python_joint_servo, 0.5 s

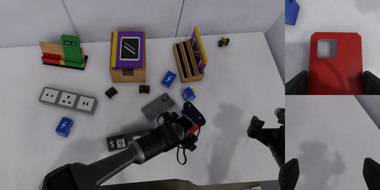R joints -26 47 -40 2 41 -4, 229 -402 185, 64 -27 -72, -39 -92 0, 79. L joints -64 130 -108 9 45 -13, 269 -188 44, 28 -39 -88, -83 -55 -2, 65. Camera 100 -34 799, 37 -3 -93, -7 -100 0
right.servo_j([-0.462, 0.818, -0.691, 0.041, 0.718, -0.066])
right.gripper.move(0.079)
left.servo_j([-1.121, 2.261, -1.888, 0.157, 0.794, -0.231])
left.gripper.move(0.065)

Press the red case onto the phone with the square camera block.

right.gripper.move(0.080)
left.servo_j([-0.798, 2.097, -1.646, -0.134, 0.671, 0.295])
left.gripper.move(0.053)
